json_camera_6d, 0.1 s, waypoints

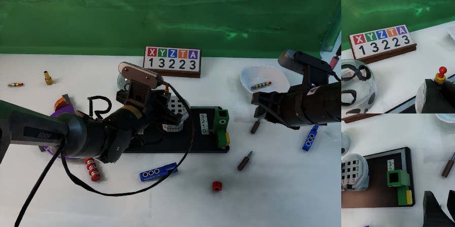R 190 0 566, -29 10 95, 93 28 25, 20. L -14 -39 633, 44 -38 81, 88 37 -30, 8. Camera 537, 3 -67 -75
{"right": {"position": [0.190, 0.000, 0.566], "rotation": [0.240, -0.955, 0.176, 0.927, 0.279, 0.252], "gripper": 0.020}, "left": {"position": [-0.014, -0.039, 0.633], "rotation": [0.188, -0.848, -0.495, 0.877, 0.372, -0.304], "gripper": 0.008}}

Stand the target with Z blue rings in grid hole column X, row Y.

{"right": {"position": [0.189, -0.001, 0.566], "rotation": [0.241, -0.954, 0.176, 0.926, 0.281, 0.254], "gripper": 0.021}, "left": {"position": [-0.013, -0.037, 0.636], "rotation": [0.192, -0.847, -0.495, 0.872, 0.378, -0.309], "gripper": 0.000}}
